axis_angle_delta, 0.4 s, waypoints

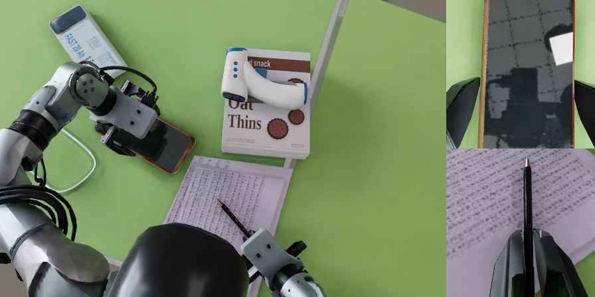R 137 -49 21, 35 64 -68, 88 -47 1, 8. L 239 190 18, -11 -54 -83, -99 15 3, 78. Camera 118 -6 966, 15 6 -99, 36 -93 0

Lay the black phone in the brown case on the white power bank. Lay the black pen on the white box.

right position: 0.1 0.5 5.3; rotation: 0.99 -0.04 -0.13 1.4; gripper: 0.0
left position: 0.3 -0.4 4.3; rotation: -0.66 -0.75 -0.01 1.3; gripper: 6.4
